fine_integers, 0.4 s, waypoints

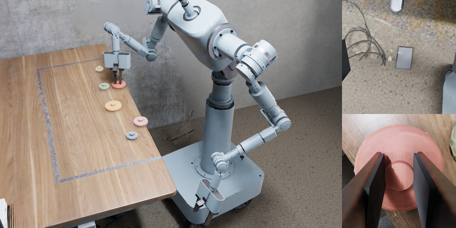R 406 -419 35, 7 10 -99, 78 -62 0, 23. L 352 409 -324, 32 1 -95, -1 -100 -1, 88. Base. Camera 1059 1327 1154, -40 -70 -59, -87 50 0
40587,-41930,3510,-27731,-13377,-1699,2252,35195,40888,-32392,-30893,225,-5028,8767,0,0,0

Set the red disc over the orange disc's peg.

42301,-39333,7668,-27777,-13420,-1863,1276,35203,40845,-32391,-30908,201,-5012,8767,-1,-2,0
